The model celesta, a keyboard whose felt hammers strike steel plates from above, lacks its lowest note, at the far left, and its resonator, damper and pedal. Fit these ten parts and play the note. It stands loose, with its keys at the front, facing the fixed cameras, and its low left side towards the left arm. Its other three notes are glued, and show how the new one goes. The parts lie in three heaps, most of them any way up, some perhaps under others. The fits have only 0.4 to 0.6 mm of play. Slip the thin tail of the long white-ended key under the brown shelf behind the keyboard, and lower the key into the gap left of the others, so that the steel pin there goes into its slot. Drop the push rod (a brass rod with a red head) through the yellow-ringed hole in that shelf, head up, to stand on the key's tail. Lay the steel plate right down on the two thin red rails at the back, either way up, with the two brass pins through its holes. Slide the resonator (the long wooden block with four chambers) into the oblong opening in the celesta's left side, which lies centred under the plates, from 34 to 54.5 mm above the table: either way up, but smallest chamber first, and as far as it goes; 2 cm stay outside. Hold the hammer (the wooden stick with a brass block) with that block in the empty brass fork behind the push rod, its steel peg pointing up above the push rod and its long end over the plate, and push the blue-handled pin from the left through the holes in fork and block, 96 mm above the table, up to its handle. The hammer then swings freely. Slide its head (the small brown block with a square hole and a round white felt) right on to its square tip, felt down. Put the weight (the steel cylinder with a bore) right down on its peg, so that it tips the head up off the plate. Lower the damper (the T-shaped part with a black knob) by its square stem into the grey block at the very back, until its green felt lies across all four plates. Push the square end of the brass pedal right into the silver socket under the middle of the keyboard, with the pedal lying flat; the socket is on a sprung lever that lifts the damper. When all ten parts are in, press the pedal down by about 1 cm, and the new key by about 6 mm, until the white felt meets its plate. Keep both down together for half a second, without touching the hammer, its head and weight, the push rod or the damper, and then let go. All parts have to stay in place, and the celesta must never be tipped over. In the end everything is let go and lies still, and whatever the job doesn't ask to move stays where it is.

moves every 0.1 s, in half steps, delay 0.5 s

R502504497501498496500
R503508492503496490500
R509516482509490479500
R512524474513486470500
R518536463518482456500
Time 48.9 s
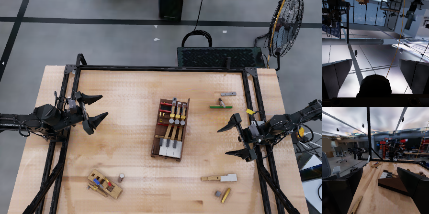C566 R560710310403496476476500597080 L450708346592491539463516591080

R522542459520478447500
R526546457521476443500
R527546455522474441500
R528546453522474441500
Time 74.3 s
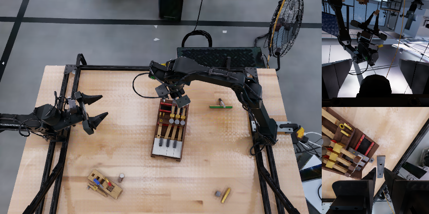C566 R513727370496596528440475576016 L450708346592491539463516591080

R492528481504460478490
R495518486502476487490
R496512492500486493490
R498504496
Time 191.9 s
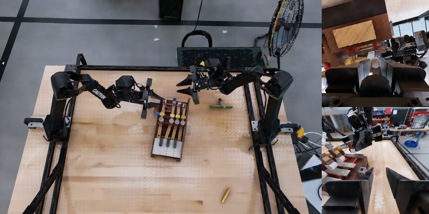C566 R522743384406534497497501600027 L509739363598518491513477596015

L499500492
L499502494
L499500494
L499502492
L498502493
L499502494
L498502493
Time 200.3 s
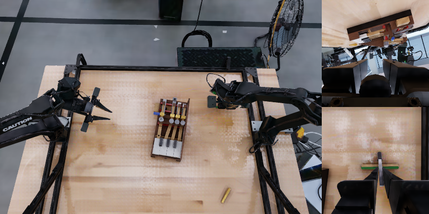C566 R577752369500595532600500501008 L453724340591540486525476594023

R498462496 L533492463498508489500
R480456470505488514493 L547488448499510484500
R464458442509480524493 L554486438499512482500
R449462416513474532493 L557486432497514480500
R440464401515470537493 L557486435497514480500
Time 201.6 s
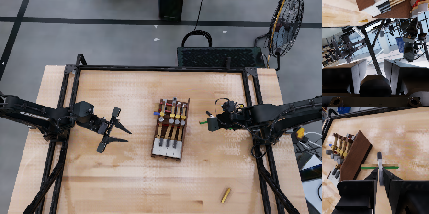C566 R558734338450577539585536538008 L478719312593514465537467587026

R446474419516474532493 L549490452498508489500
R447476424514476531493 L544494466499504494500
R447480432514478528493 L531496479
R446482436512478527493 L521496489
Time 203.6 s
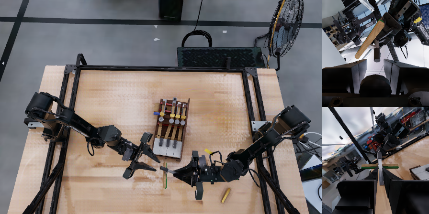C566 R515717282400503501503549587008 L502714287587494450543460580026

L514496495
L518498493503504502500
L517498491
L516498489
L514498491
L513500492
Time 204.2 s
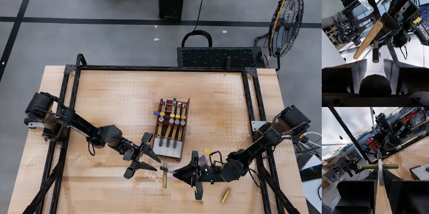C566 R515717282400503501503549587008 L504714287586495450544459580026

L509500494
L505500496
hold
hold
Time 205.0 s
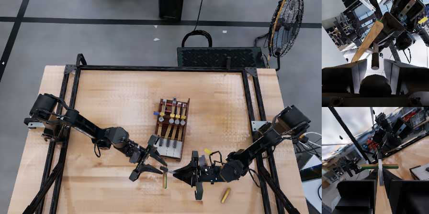C566 R515717282400503501503549587008 L508713284586496448546459579026

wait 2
L500500500500500500474
L500500500500500500474
L500500500500500500486
L500500500500500500489
L500500500500500500489
L500500500500500500489
hold
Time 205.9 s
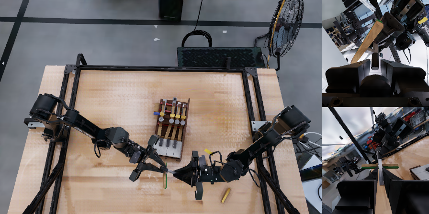C566 R515717282400503501503549587008 L508713284586496448546459579013

hold
hold
hold
hold
R501500498500500500514
R500502500500500500513
R500500500500500500511
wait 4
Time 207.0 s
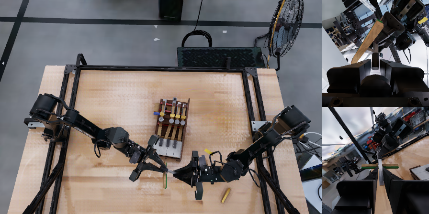C566 R515717282400503501503549587019 L508713284586496449546459579013

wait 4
R507500500
R513500500
R529502502
R539500505 L497500500
R537500533505496494500 L496500505
R530504563510492490500 L495502506499498502490
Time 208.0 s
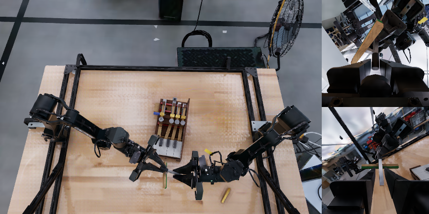C566 R515717282400503501503549587020 L508713284586496449546459579013

R519510597517488485500 L500496540496488512490
R511508611519484482500 L504494574493480525490
R506508618520484480500 L509490610491470536490
R507510613519484482500 L511492621488466539490
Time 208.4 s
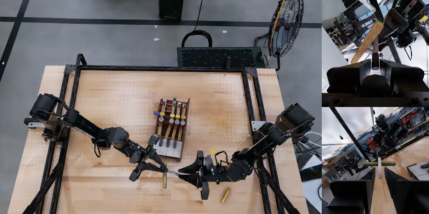C566 R522717284400504501503548588020 L508714285586496449546459579013

R506510610519484485500 L511490627487464540490
R505510612519486482500 L511490627487464540490
R507506613519484482500 L511488624488464542490
R507506616519484482500 L510488626490464540490
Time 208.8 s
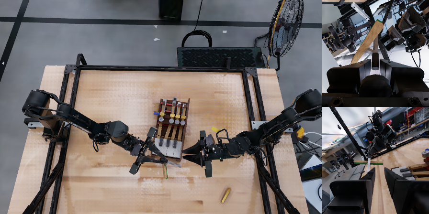C566 R524719306402517492499538592020 L508713298591508460541468586013

R506506620521484483500 L507488626490464540490
R505508619521484483500 L508488624487464540490
R506508620519484482500 L509490627488464542490
R506508620519484482500 L510488626488466542490
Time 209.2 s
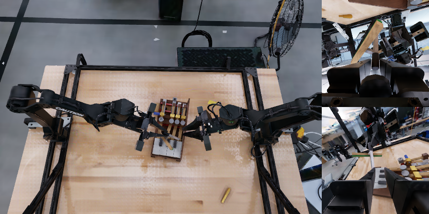C566 R525721329406531486494527596020 L510711323593532482523485596013

R506510618519486482500 L514500611488466539490
R505512612521486483500 L518512599489466537490
R503534575518486483500 L533546568489466537490
R503552542515488487500 L546570545488466539490
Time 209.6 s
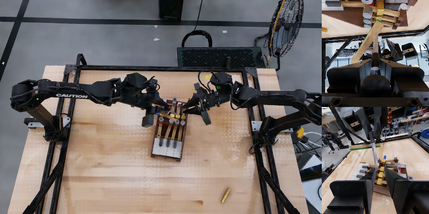C566 R526722353412544480486516598020 L512709349582557501501497600013

R502558514511490488500 L541572522493474530490
R501554506510492490500 L527558511495484519490
R499540502506496495500 L514538505498494509490
R500526500504498495500 L505524504
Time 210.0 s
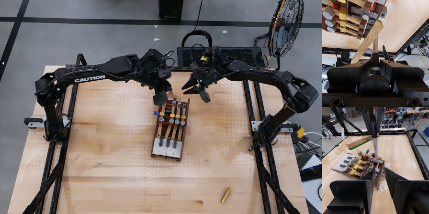C566 R528726374421557478477505597020 L515712369562577513478501597013

R500512500 L502514501
R502504501 L503508500
hold
hold
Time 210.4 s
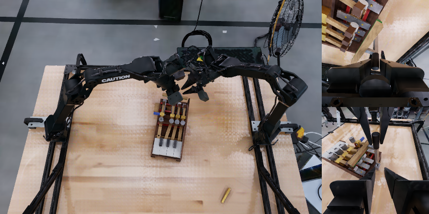C566 R528736375426563478471501596020 L521725371547587517465501594013

hold
hold
hold
hold
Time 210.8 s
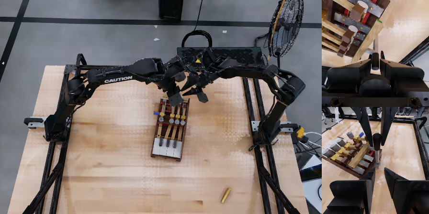C566 R528738375427564478471501596020 L521727372547587517465501594013

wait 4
R498500503500500497500 L499504502498498499490
R498502506498500493500 L499506502497496498490
R495502516495502486500 L499506502
R495506524491504478500
R490510533490504467500
R488512539487504460500
R491508538488506463500
R493508532490506467500
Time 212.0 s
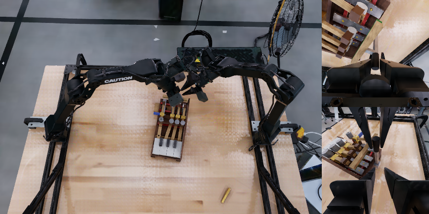C566 R527738377430567477472504596020 L521728372547587517463502593013

R495506524494504475500
R497506518495502481500
R498504513496502489500
R497502508498500493500
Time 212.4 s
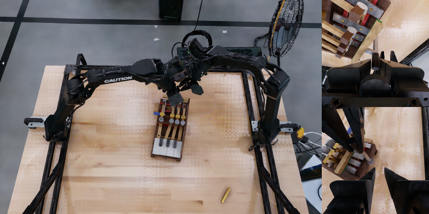C566 R526740384447580473477518596020 L521728372547587517463502593013

R499502504
hold
hold
hold
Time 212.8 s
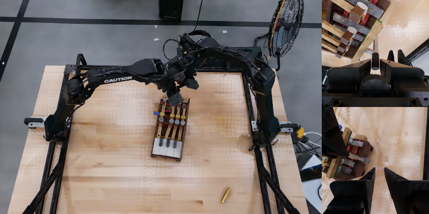C566 R525741388458586470482525595020 L521728372547587517463502593013

hold
hold
hold
hold
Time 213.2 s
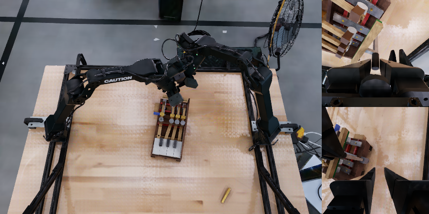C566 R525741388459586470482525595020 L521728372547587517463502593013

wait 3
L501502498502502501490
L502504497
L501506498
L500506500
L500508500
L499508502
L499508502
L498510499
L499510502
L497510500
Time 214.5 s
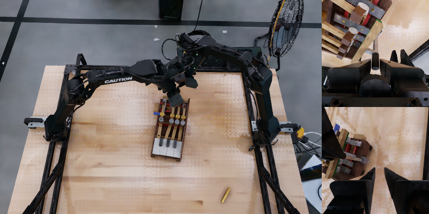C566 R525741388459586470482525595020 L521729371547587517464502593013

L497508500
L497508500
L497508500
L499508502
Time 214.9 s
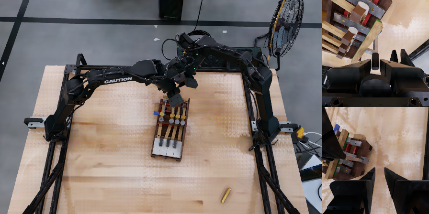C566 R525741388459586470482525595020 L522729372548586517464502593013

L499506502
L500506500
L498504499
L498506499
L499506502
L499506502
L500504500
L498506499
L498506499
L498506499
L499506502
L499500502
L498496499
L497498500
L497498500
L496502502
L496500505
L498500503
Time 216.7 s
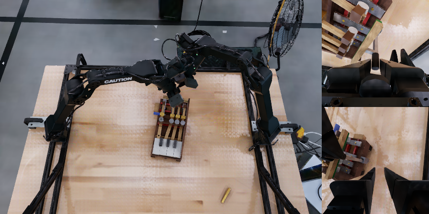C566 R525741388459586470482525595020 L522729372548586517464502593013

L496500502
hold
L498496503
L500498500
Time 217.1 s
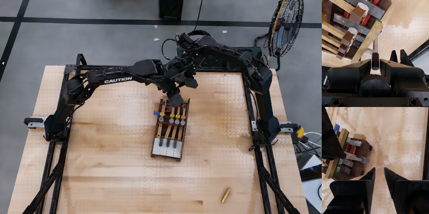C566 R525741388459586470482525595020 L521729372547587517464502593013

hold
L501500498
L501504498
L501506498
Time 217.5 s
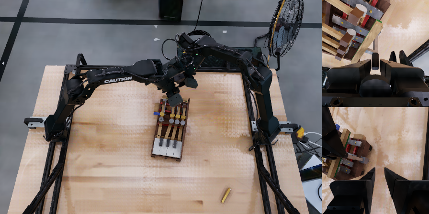C566 R525741388459586470482525595020 L521729372547587516464502593013

hold
hold
hold
hold
hold
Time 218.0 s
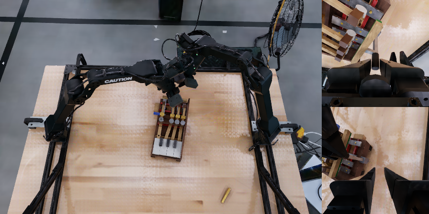C566 R525741388459586470482525595020 L521730372547587517464502593013

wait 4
L500504500
L500512500
L499514502
L500514500
L500512500
L500514500
L501512498
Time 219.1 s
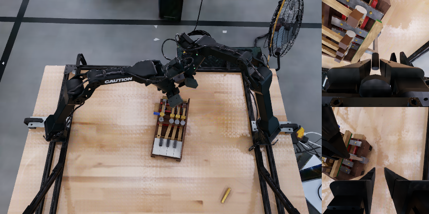C566 R525741388459586470482525595020 L521731372547587517464502593013

L503510500
L500510500
L500510500
L500512500
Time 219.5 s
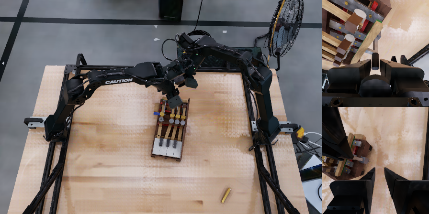C566 R525741388459586470482525595020 L521733372547587517464502593013

L500510500
L502510501
L502510501
L500512500
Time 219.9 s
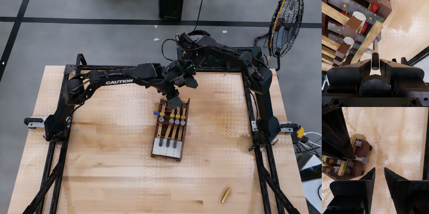C566 R525741388459586470482525595020 L521735372547587517464502593013

L500510500
L500506500
hold
L502502501
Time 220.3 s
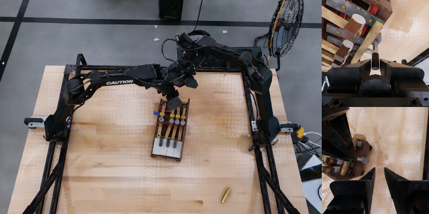C566 R525741388459586470482525595020 L521737372547587517464502593013

L500500500
hold
hold
hold
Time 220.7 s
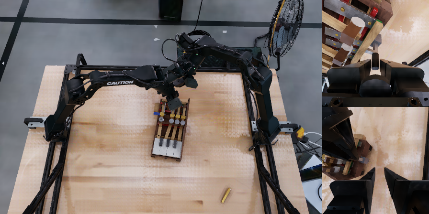C566 R525741388459586470482525595020 L521738372547587517464502593013

hold
hold
L501500498500500500514
L500502500502500501508
L500498500501500498506
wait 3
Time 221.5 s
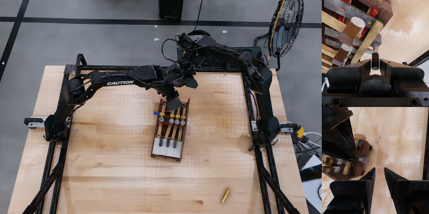C566 R525741388459586470482525595020 L521738372547587517464502593014

hold
hold
hold
hold
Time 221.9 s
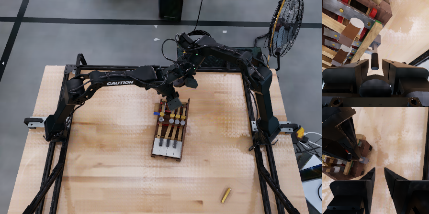C566 R525741388459586470482525595020 L521738372547587517464501593021

hold
R503492502500500500520 L498496499
R508482506500500500520 L496492499
R517464501501498498513 L490480497
R525452497 L486474495
R534450455507490498500 L462458487
R536456419511482496500 L440448480498502499500
R538466393512476491500 L413458469
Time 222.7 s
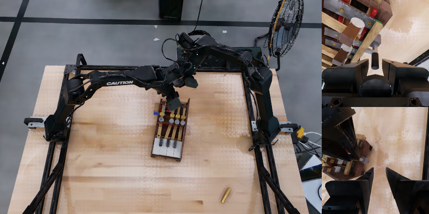C566 R525740389460586470482525595038 L521737372547586517464501593021

R540470392512478491500 L397472460
R544484390513478492500 L386490451
R544496390512478494500 L386498448
R544512390510478493500 L384504447
